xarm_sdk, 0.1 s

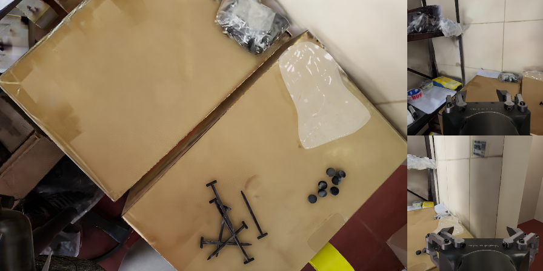R 420 -334 205, 93 27 -25, 27 -96 0, 102. L 425 306 207, 90 -35 -28, -37 -93 -3, 62. Camera 596 150 729, -5 -12 -99, 1 -99 12
right.set_servo_cartesian([419.7, -334.2, 204.8, -179.0, -75.3, 14.9])
right.set_gripper_position(850)
left.set_servo_cartesian([425.0, 306.2, 206.7, -173.4, -73.9, -28.0])
left.set_gripper_position(516)

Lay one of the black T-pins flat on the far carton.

left.set_servo_cartesian([428.4, 282.1, 195.8, -174.0, -69.2, -38.4])
left.set_gripper_position(176)
